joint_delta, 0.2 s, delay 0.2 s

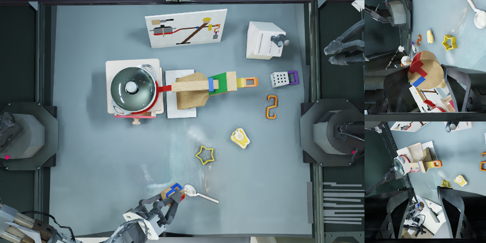R joints -92 -36 29 49 98 20, 154 -306 323, -6 74 -67, -27 -66 -70, 34. L joints -41 12 15 66 62 -8, -147 19 190, 45 -73 -52, -15 52 -84, 45. Camera 0 2 848, 5 -1 -100, -1 -100 1

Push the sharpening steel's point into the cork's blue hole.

R419466481442517630501 L500500500500500500455
